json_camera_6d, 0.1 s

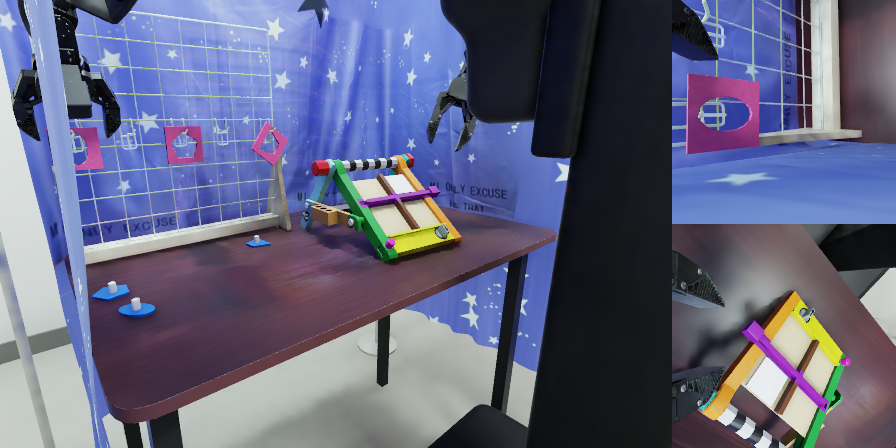R 262 -198 937, -33 94 0, -94 -33 8, 60. L -470 -153 685, -38 56 73, -81 17 -55, 99. Camera 281, -1 -96 -27
{"right": {"position": [0.262, -0.198, 0.937], "rotation": [-0.077, -0.029, -0.997, -0.940, -0.331, 0.082], "gripper": 0.060}, "left": {"position": [-0.470, -0.153, 0.685], "rotation": [0.437, 0.810, -0.391, -0.814, 0.171, -0.555], "gripper": 0.099}}

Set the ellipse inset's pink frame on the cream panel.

{"right": {"position": [0.262, -0.198, 0.937], "rotation": [-0.077, -0.029, -0.997, -0.940, -0.331, 0.083], "gripper": 0.061}, "left": {"position": [-0.470, -0.153, 0.685], "rotation": [0.437, 0.810, -0.391, -0.814, 0.171, -0.555], "gripper": 0.094}}
